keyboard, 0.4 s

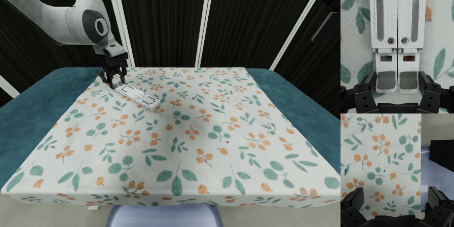R 238 53 177, -1 100 -2, -4 -2 -100, 85. L -270 335 548, -1 100 -1, -60 -1 -80, 54. Camera 361, 0 71 71, 100 0 0

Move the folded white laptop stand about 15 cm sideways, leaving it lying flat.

L> r1 x40
